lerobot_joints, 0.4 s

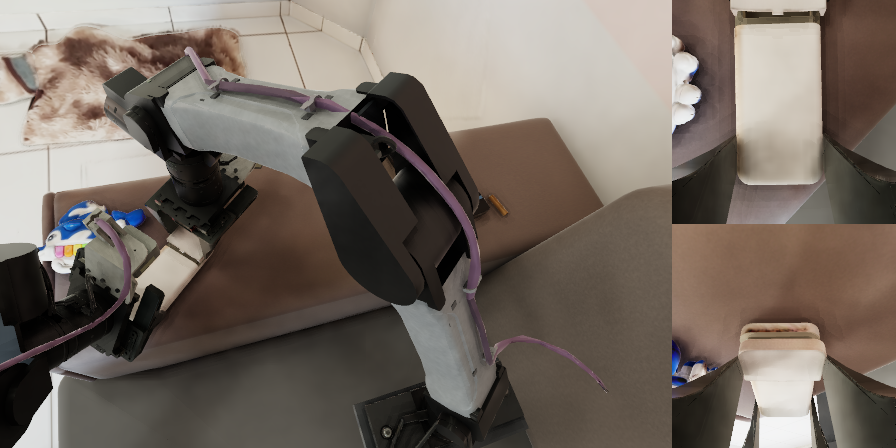R joints 36 128 100 -62 0 84, 320 48 33, 0 0 -100, -74 -67 0, 58. L joints -9 73 17 7 28 28, 246 128 19, 50 -55 -67, -74 -68 0, 59. Camera 55 1 586, 38 -26 -89, -29 -95 16
{"right_j1.pos": 36.4, "right_j2.pos": 128.0, "right_j3.pos": 99.9, "right_j4.pos": -62.2, "right_j5.pos": 0.1, "right_j6.pos": 83.9, "right_grip.pos": 67, "left_j1.pos": -8.8, "left_j2.pos": 73.2, "left_j3.pos": 17.2, "left_j4.pos": 6.6, "left_j5.pos": 27.5, "left_j6.pos": 28.3, "left_grip.pos": 68}

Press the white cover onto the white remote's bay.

{"right_j1.pos": 36.6, "right_j2.pos": 128.9, "right_j3.pos": 99.3, "right_j4.pos": -60.9, "right_j5.pos": 0.2, "right_j6.pos": 84.0, "right_grip.pos": 20, "left_j1.pos": -8.9, "left_j2.pos": 72.8, "left_j3.pos": 16.7, "left_j4.pos": 6.7, "left_j5.pos": 26.5, "left_j6.pos": 28.0, "left_grip.pos": 21}
